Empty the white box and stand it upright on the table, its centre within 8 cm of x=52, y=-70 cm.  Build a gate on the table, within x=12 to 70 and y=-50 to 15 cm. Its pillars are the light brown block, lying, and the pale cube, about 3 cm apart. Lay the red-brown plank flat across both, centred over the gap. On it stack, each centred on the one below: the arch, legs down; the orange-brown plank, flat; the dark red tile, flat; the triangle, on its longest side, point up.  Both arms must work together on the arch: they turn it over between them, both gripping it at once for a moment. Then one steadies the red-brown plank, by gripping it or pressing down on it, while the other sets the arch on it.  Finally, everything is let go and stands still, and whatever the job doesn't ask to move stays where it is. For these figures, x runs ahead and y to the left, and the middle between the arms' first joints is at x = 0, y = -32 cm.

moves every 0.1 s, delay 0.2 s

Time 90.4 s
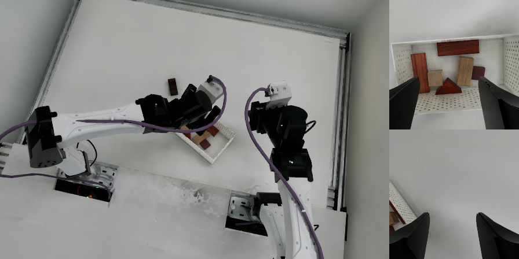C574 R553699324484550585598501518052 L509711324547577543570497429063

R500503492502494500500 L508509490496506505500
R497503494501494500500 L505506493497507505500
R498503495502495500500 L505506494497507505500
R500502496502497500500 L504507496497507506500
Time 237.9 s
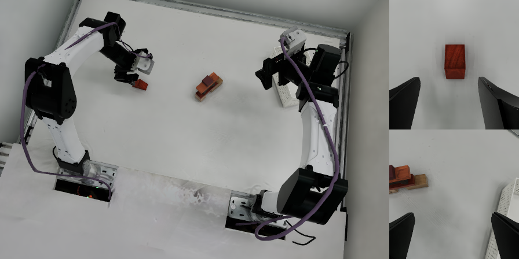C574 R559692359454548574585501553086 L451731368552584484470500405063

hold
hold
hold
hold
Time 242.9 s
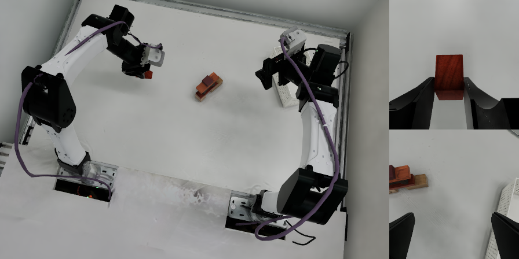C574 R559692359454548574585501553086 L462718366554584491487498401029

L537475506505478498490
L546476506506478497490
L550476507507477497490
L546476510507477496490
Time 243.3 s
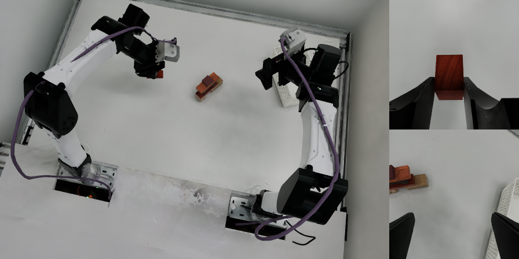C574 R559692359454548574585501553086 L473714363552585500506496400029

L549477513507476496490
L551479514507475496490
L548483515506476496490
L550485512506476496490
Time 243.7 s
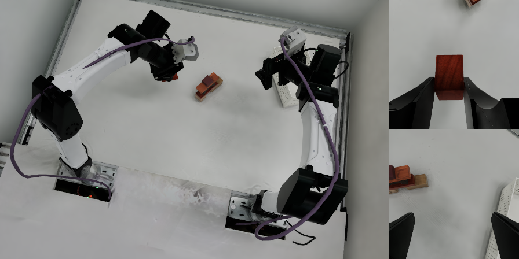C574 R559692359454548574585501553086 L486711361550586511525498403029

L550484511506475496490
L548481513506476495490
L546481511506477495490
L539482511506479495490
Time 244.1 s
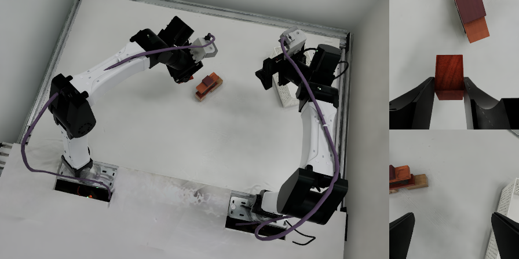C574 R559692359454548574585501553086 L500713361545587520543499410029

L532483510505480496490
L526485507504483497490
L519485506504487497490
L514489505504490497490
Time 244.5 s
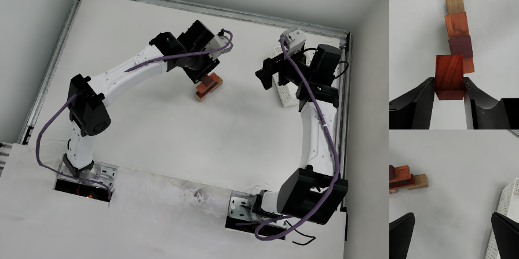C574 R559692359454548574585501553086 L510712362542586529558499418029

L510491505505493497490
L511491506505494496490
L512493506505495496490
L513496506505496496490
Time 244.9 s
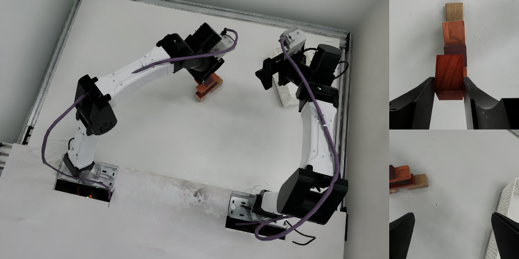C574 R559692359454548574585501553086 L511713361539586531564499423029

L514498506505496496490
L514497506506497496490
L512496506505498497490
L510494506505499497490
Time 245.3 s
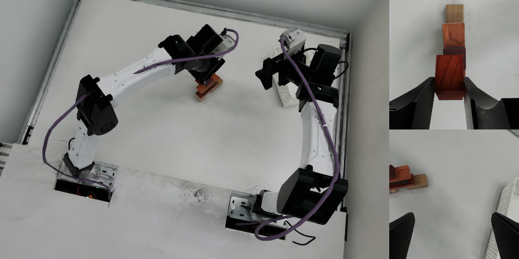C574 R559692359454548574585501553086 L512714361539586533566499425029

L510493506505499497490
L510490506506499496490
L510489506506499496490
L509490505505500496490
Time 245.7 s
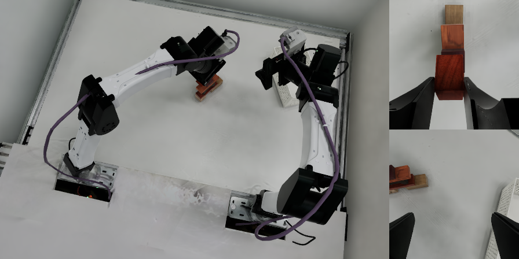C574 R559692359454548574585501553086 L512716361538587533567499426029

L506491504504500497490
L503493503502500498490
L501494502
L500495500
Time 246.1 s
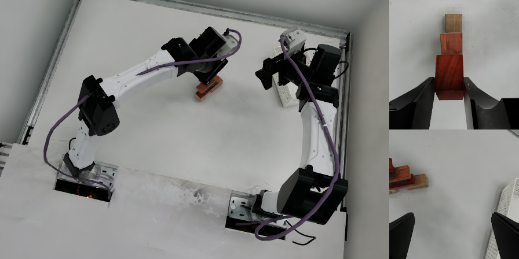C574 R559692359454548574585501553086 L515715363540584536567500426029

L500495500
L500495500
L500495500
L500495500
L500495500
L500495500
L500495500
L500495500
L500496500
L499497499
L499499499
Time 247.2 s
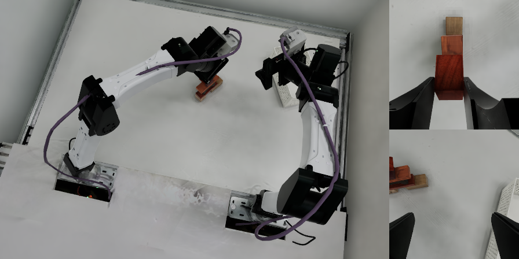C574 R559692359454548574585501553086 L515714363540584537567500426029

hold
hold
hold
hold
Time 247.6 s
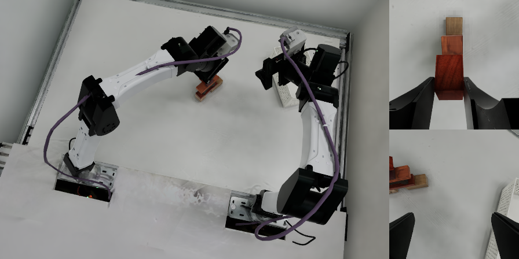C574 R559692359454548574585501553086 L515714363540584537567500426029

hold
L500504500
L501508500
L502510500
L502513500
L501517499
L501519499
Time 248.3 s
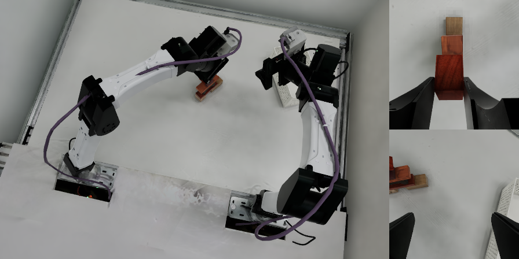C574 R559692359454548574585501553086 L515714363540584537567500426029

L501517499
L502513499
L502513499
L501512499
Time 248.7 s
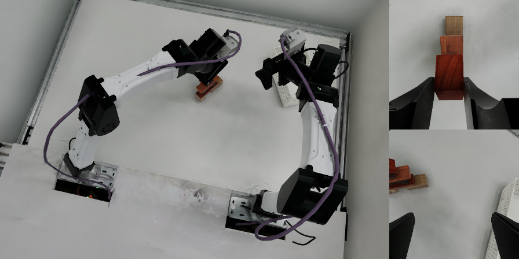C574 R559692359454548574585501553086 L515717363540584537567500426029

L501510498
L501508499
L501509498
L500509498
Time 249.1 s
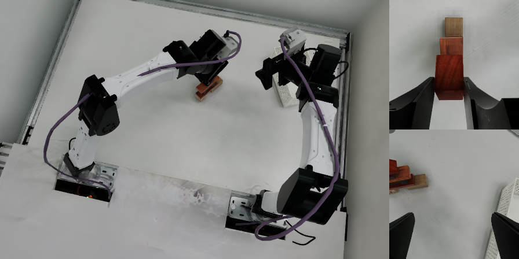C574 R559692359454548574585501553086 L515718363540584537567500426029

L500509498
L500508498
L501503499
hold
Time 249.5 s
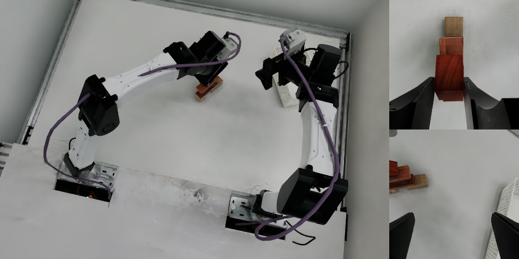C574 R559692359454548574585501553086 L515720363540584536567500426029

hold
hold
hold
hold
